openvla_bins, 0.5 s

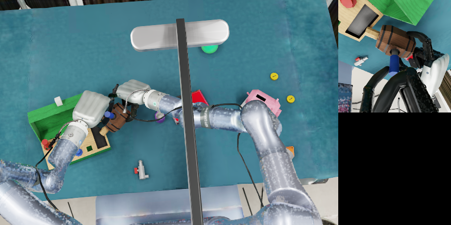R -154 2 1344, -48 71 52, -72 -66 24, 62, tips -13 86 129, -24 137 147, -25 78 85, -39 80 71, -56 81 63. L -182 7 1275, 60 28 75, 32 -94 9, 17, tips 29 95 117, 53 114 138, 40 78 77, 54 79 64, 69 81 54. Camera 1331, 0 -35 -94

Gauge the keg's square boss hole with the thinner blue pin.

128 128 128 128 128 128 40 128 128 128 128 128 128 128 128 128 128 128 128 128 128 128 130 129 138 128 128 128 0 128 128 128 128 128 128 128 128 128 128 128 128 128 128 128
